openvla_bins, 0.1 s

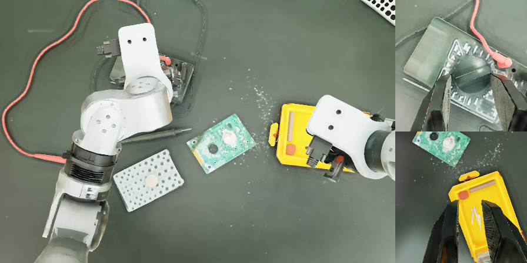R 161 15 614, -45 -9 89, 47 -87 15, 20. L -73 -94 709, -6 -36 93, 98 -18 0, 35. Camera 714, -2 -17 -98

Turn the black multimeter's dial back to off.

128 128 128 128 128 128 61 128 129 127 128 126 127 156
